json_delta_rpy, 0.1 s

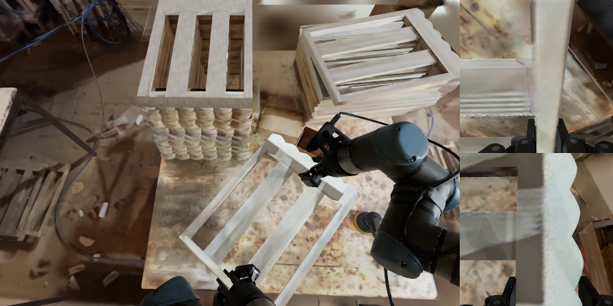R 459 0 147, 22 27 -94, 77 -63 0, 62. L 168 232 153, 32 38 -87, -77 63 -1, 21. Camera 193 206 832, 41 3 -91, 3 -100 -2

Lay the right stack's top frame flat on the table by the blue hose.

{"right": {"position": {"x": -5.3, "y": 0.9, "z": -21.7}, "rotation": {"roll": 0.0, "pitch": 0.0, "yaw": 0.8}, "grip": 0.24}, "left": {"position": {"x": -8.6, "y": -4.2, "z": -21.6}, "rotation": {"roll": 0.1, "pitch": 0.0, "yaw": 1.0}, "grip": 0.00}}
